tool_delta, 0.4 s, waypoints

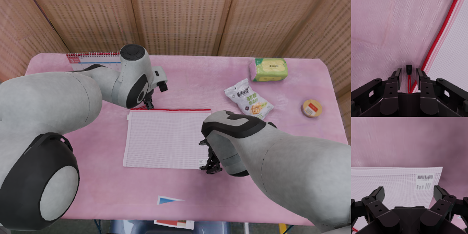R 106 836 172, -49 87 0, -1 0 -100, 85. L -112 823 392, 2 100 0, 37 -1 -93, 26. Camera 850, 0 93 37, 100 0 0

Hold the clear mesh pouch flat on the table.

R493499465500501501499 L503496495500500500499
